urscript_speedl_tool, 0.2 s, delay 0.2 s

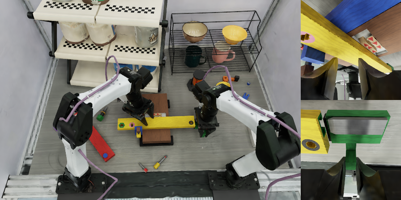R 214 873 378, -2 100 1, 100 2 4, 16. L -25 845 434, 15 98 -10, 61 -2 79, 37. Camera 953, -1 85 53, 100 1 0

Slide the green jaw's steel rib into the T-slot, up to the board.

speedl(in_tool([0.000, 0.000, 0.000, 0.00, 0.00, 0.00]), a=5) # right
rq_move(255) # right
speedl(in_tool([0.001, 0.006, 0.022, -0.01, 0.02, 0.00]), a=5) # left
rq_move(166) # left
